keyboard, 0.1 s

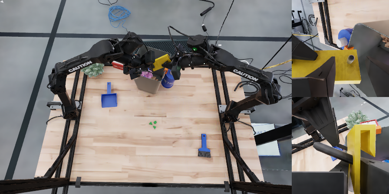R 89 691 462, -86 48 16, 32 25 91, 4. L 18 704 455, 69 71 12, -72 69 7, 34. Camera 1031, 0 92 40, 100 0 0

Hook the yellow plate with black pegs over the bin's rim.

R> x4 L> d2 f2 w1 x1
